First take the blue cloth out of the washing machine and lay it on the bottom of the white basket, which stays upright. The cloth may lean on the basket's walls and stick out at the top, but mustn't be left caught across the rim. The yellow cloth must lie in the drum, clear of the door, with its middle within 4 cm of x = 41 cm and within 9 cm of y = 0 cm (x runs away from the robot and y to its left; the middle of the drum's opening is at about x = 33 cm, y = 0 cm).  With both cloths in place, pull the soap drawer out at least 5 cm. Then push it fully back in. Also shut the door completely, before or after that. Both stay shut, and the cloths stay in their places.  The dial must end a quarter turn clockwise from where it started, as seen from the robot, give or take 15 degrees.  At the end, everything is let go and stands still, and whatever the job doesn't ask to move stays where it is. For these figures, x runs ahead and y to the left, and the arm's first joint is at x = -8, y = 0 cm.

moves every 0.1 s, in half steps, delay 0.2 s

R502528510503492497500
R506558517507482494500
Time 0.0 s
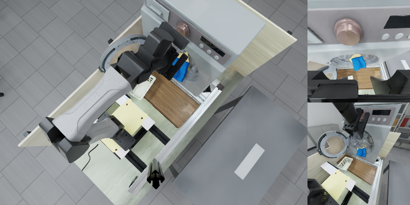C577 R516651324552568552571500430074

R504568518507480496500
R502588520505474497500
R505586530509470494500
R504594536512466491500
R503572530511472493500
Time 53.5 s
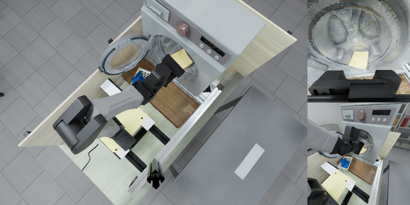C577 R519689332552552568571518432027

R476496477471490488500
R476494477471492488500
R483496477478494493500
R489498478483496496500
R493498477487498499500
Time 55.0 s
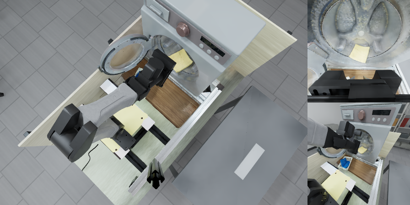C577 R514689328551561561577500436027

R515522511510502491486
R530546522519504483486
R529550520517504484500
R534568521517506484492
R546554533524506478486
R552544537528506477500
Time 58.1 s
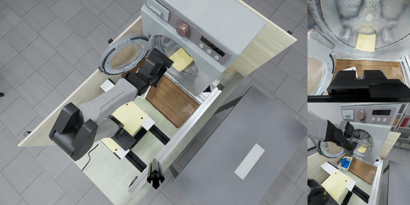C577 R501692327532578554579509440000

R430536483481496535500
R434532490483496533500
R441528495484498530500
R450524497487498525500
R456522498491498523500
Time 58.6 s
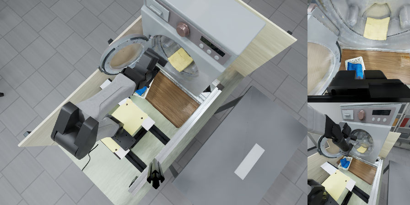C577 R491695325518587546580514441000

R460520497492498520500
R463520498492500520500
R463520500492498520500
R463518500492498520500
R467516501494500518500
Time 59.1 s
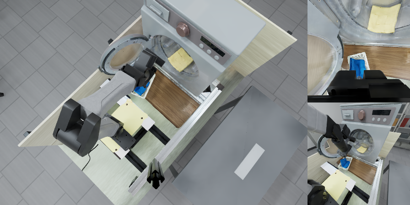C577 R487697324512590542579517441000

R474514502495500513500
R478512501497500513500
R480512502496500511500
R482512502496500511500
R482512504498500511500
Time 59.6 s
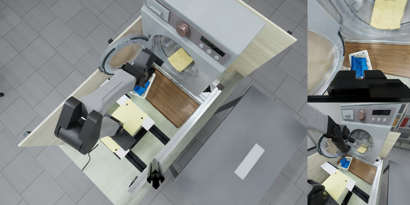C577 R485697324509591541579518442000

R486510501498500509500
R490506500
R494504499
R496502499
hold
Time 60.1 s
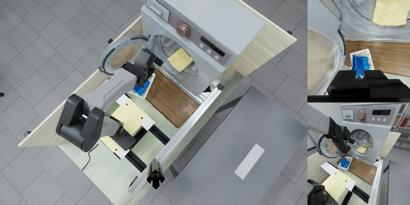C577 R483699324505592540578521441000

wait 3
R500508498
R500514500
R500520500
R502524500
R502526502
R502528502
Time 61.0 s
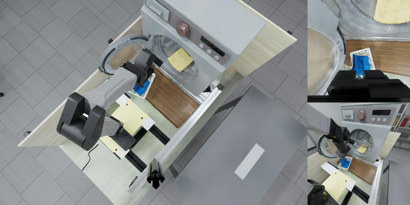C577 R482700324504592538578521441000

R503524503
R503522505505500497500
R506522507505500497500
R504526507505500497500
R504528507505500497500
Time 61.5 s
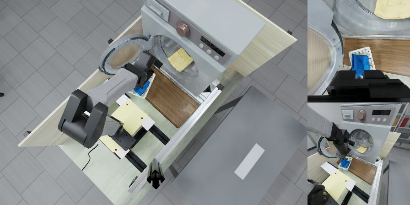C577 R482703323503593538578521441000

R504528507505500497500
R504526507505502497500
R504522507507502496500
R504522507507500494500
R504522507505500495500
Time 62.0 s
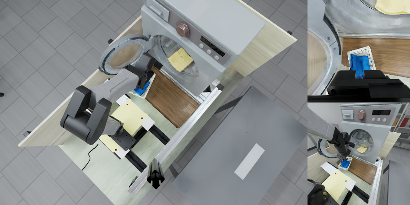C577 R482707323503593537578521441000

R504524507505500495500
R506526507505502495500
R507526505505502495500
R507526505505502495500
R507522505505500495500
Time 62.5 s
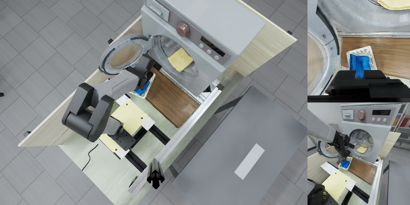C577 R481710324503593538578522441000

R507522505505500495500
R507522505505500495500
R505526505505500495500
R505526505505500495500
R505526505505500495500
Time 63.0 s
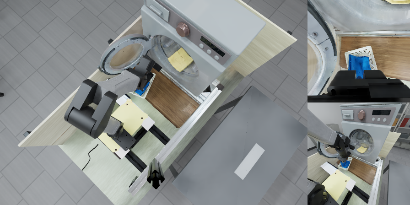C577 R481714324503593538578522441000

R505524505505502495500
R508520506505502495500
R508520506505502495500
R507522505505500495500
R505524505505500495500
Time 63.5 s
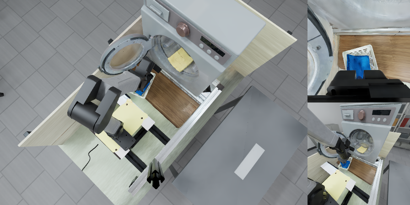C577 R481717324503593537578522441000

R505526503505500495500
R505524503505500495500
R505524503505502495500
R504522501505502495500
R504526499503500495500
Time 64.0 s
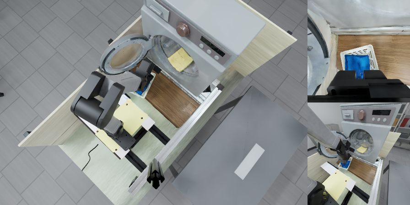C577 R481720325503592538578522441000

R502528498
R501532496
R498534492
R495538487
R500500500500500500500
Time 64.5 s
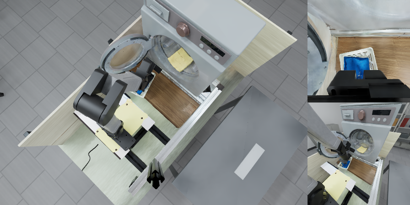C577 R483722327505591541578522442000

R500500500
R509490510
R509488512505500497500
R509490512505500497500
R509490512505500497500
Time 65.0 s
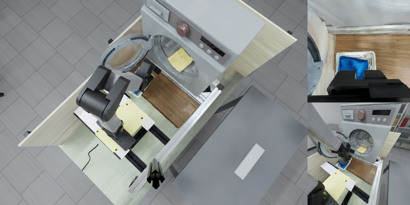C577 R482725326503592539578522441000

R509490510505500497500
R509490510505500497500
R509490510505500497500
R507490511505500497500
R506492509
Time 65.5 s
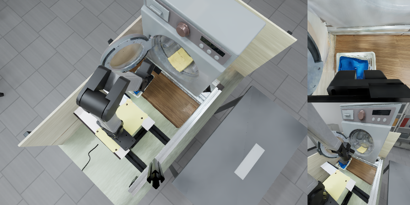C577 R482724326503592539578522441000

R506492507
R506494507
R505496505
R503498503
R503498503
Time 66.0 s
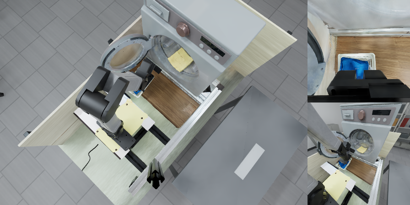C577 R482724327504592540578522442000

R503498503
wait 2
R504504499
R505508495
R504508491
R507510484
R505512476
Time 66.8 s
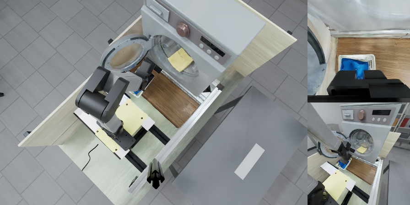C577 R483723328505591542578523442000

R506512472
R500512471
R496512474494498501500
R490512476494498501500
R488512476494498501500
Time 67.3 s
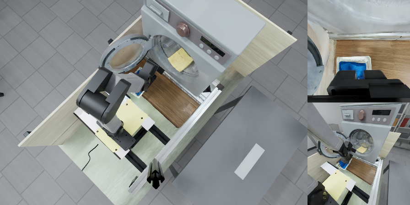C577 R486723327505590543578523442000

R488512476494498501500
R488514476495498503500
R491512479495498503500
R495508487
R496506493
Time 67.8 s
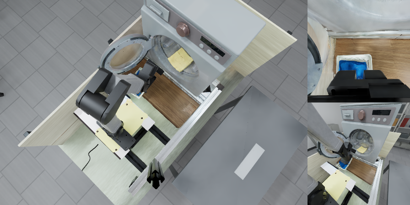C577 R485724325505591542578523442000

R497504495
R497504497
R498502498
hold
hold
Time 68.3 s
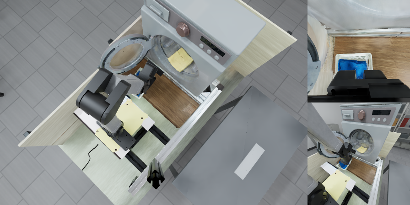C577 R485724324504591542578523442000

R498502498
hold
hold
hold
hold
R500502498
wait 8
